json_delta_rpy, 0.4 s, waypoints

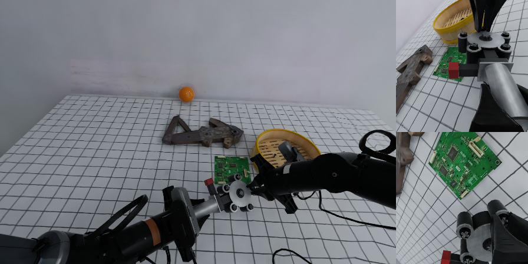R 274 -133 90, 33 33 -88, -69 -55 -47, 11. L 211 6 90, 55 -72 -41, -82 -37 -45, 29. Camera 23 30 512, 74 -2 -68, 1 -100 4

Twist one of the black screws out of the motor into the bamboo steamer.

{"right": {"position": {"x": -1.3, "y": 0.3, "z": -1.8}, "rotation": {"roll": -1.9, "pitch": -1.7, "yaw": 5.2}, "grip": 0.00}, "left": {"position": {"x": -0.4, "y": 0.5, "z": -0.8}, "rotation": {"roll": 0.2, "pitch": 0.1, "yaw": 0.0}, "grip": 0.00}}
